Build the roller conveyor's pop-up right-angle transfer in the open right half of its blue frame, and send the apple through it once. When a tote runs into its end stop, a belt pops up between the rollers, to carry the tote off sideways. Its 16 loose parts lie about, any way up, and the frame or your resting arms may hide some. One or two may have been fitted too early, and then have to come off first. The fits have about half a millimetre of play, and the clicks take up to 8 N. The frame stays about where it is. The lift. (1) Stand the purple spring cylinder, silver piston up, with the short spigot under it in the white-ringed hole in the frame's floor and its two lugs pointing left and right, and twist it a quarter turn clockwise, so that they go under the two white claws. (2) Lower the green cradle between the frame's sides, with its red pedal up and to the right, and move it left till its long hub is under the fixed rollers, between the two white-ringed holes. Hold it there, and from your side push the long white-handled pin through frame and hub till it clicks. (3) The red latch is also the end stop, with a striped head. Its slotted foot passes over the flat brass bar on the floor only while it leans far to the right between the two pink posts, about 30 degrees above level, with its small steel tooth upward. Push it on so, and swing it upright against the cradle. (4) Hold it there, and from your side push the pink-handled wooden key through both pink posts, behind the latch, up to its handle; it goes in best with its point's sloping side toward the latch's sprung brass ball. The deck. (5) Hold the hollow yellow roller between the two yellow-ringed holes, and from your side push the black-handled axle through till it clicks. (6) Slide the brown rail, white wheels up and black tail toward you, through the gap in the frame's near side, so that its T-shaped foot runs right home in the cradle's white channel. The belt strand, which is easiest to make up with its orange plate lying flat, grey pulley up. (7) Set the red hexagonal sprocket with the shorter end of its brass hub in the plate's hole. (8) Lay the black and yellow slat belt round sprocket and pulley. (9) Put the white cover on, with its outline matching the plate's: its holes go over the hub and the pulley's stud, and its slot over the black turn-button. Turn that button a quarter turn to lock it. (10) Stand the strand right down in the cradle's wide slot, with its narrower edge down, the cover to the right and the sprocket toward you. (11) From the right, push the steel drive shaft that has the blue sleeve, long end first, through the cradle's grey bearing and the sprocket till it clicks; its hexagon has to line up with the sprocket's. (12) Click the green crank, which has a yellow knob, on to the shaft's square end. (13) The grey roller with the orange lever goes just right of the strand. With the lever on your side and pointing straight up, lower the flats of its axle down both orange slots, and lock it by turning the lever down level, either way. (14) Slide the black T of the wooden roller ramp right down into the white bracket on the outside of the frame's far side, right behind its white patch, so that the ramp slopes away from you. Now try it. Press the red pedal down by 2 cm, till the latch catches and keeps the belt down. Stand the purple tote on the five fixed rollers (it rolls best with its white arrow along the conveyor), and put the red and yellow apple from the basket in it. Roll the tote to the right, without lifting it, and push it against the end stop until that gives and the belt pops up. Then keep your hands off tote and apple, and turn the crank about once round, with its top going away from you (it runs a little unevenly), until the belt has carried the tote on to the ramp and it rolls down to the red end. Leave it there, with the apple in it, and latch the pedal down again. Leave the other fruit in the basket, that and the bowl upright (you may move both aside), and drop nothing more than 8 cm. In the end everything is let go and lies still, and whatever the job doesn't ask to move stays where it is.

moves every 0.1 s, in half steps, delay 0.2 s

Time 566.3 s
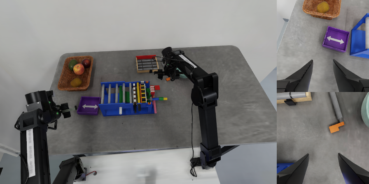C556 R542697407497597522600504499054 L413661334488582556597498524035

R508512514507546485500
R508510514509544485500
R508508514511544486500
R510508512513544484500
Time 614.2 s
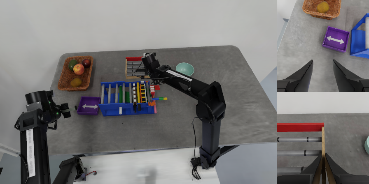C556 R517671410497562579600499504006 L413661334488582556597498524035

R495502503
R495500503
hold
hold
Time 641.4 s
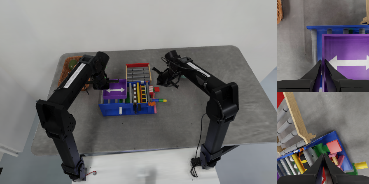C556 R525681386457587522579549462000 L455675372500598520600500505003

hold
hold
hold
L500504500504498501498
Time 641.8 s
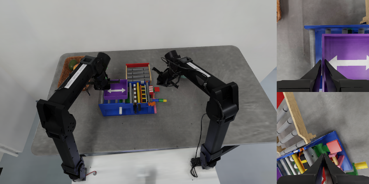C556 R525681386457587522579549462000 L456676372500598521600499505003

L500510500
L500512502
L499512504504498501498
L497512504
L497512504506498501498
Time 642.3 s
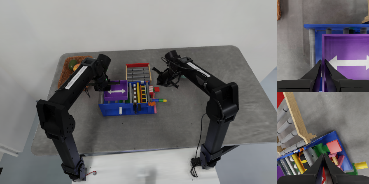C556 R525681386457587522579549462000 L456678372499598522600500505003

L499512504
L499512504
L502510502
L500504502
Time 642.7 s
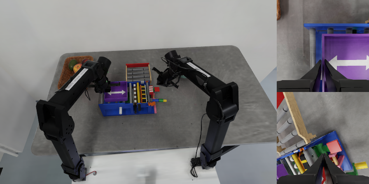C556 R525681386457587522579549462000 L455680372498597524600500506003

hold
hold
hold
L498502502500500500540
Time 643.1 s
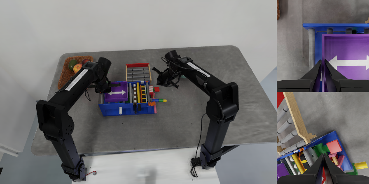C556 R525681386457587522579549462000 L455681372499597525600500506003

L498502502500500500540
L498502500500500500540
L498502498498500500540
L500500500500500500540
L500498500500500500526
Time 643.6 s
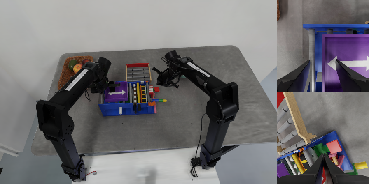C556 R525681386457587522579549462000 L455681372499597525600500506054

L500500498500500500509
hold
hold
hold
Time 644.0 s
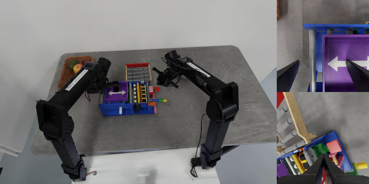C556 R525681386457587522579549462000 L455681372499597525600500507086

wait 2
L502476500
L502454498
L502440498
L503442496
L488462522
L473482548494500499500
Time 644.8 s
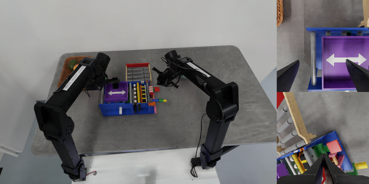C556 R525681386457587522579549462000 L456673373499597526600499506086

L465494559494500499500
L462500554494500497500
L460502552497502495500
L458506553497502495500
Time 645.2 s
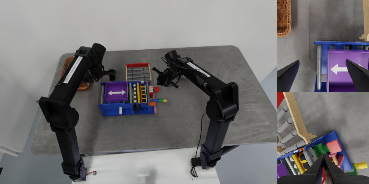C556 R525681386457587522579549462000 L451669382499597525600499508086

L456512553501502494500
L456518551503504494500
L456518553505504495500
L457522557509504496500
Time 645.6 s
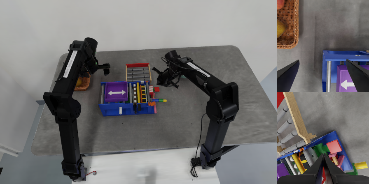C556 R525681386457587522579549462000 L442670392501597524600497509086

L457526557511502496500
L457526557513502496500
L457528559517502497500
L455528559519504497500
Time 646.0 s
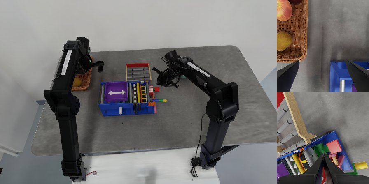C556 R525681386457587522579549462000 L433675402502596529599495509086

L455530557521504498500
L452534554520502500500
L452534554522502500500
L452528554524504500500
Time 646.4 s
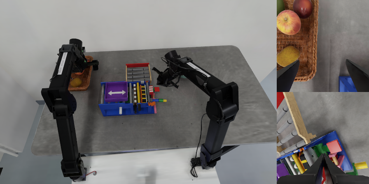C556 R525681386457587522579549462000 L423680411502592539599494509086

L446530549526504503500
L445530545528504505500
L448526539526504505500
L466508532520504502500
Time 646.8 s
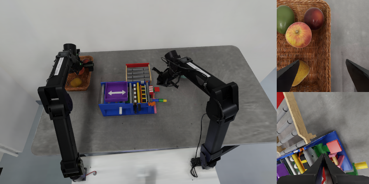C556 R525681386457587522579549462000 L413688419501587550600495508086

L471502525518504503500
L474508518516504503500
L473512513514502502500
L475506514514502502500
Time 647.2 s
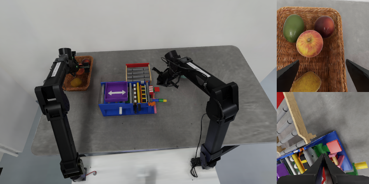C556 R525681386457587522579549462000 L406691423499581559600496507086

L481500513514502502500
L486500512512504502500
L488500512510504502500
L488500510510504502500
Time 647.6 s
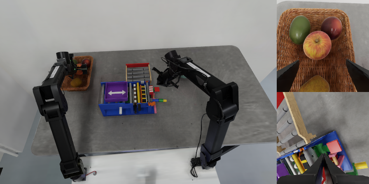C556 R525681386457587522579549462000 L401694424497577564600498507086

L488502510508502501500
L488502508508502501500
L495500507506502499500
L499502506
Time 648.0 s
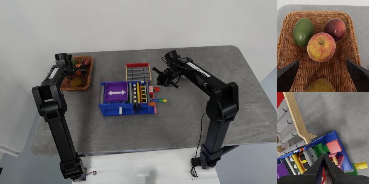C556 R525681386457587522579549462000 L398694425496574567600499507086

L503498507
L501498504
L501498504
L501498506
hold
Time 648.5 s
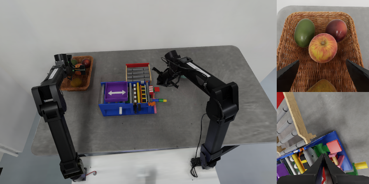C556 R525681386457587522579549462000 L398694426496574568600499507086

hold
hold
hold
hold
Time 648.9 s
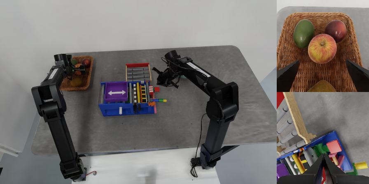C556 R525681386457587522579549462000 L398694426497573568600498506086

L499510514
L499522528
L500532535498502502500
L502532533
L503522519
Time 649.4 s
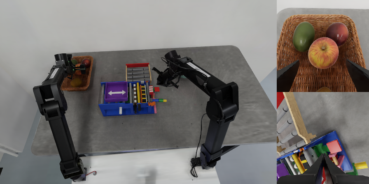C556 R525681386457587522579549462000 L397697430497573569600499506086

L502516513
L502516513
L502518513
L503520509
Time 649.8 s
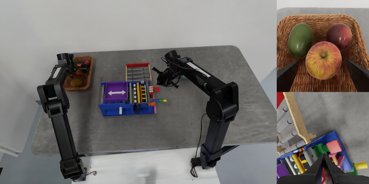C556 R525681386457587522579549462000 L397700435497573569600499505086

L503516507
L503514509
L503514509
L503516509
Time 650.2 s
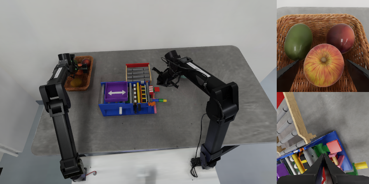C556 R525681386457587522579549462000 L397703437498573569600499504086

L504512503
L504508499
L503506496
L503506496
